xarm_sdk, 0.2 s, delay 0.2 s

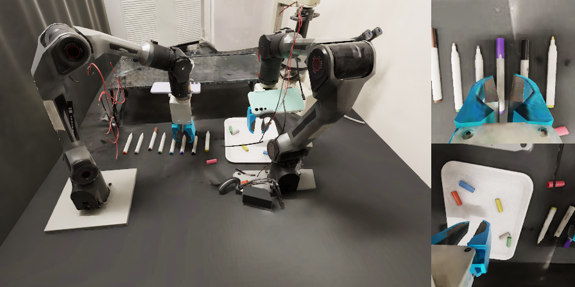R 193 -238 59, 12 2 -99, 6 100 3, 26. L 217 14 24, 23 -1 -97, -13 -99 -2, 28. Camera -499 -22 569, 78 -8 -62, -11 -99 -1
right.set_servo_cartesian([193.0, -237.9, 59.3, 178.4, 6.9, 176.2])
right.set_gripper_position(162)
left.set_servo_cartesian([217.5, 14.2, 23.8, -179.0, -13.4, -7.8])
left.set_gripper_position(172)

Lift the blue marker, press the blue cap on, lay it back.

right.set_gripper_position(165)
left.set_servo_cartesian([213.5, 51.7, 51.8, -179.3, -13.2, -6.6])
left.set_gripper_position(170)
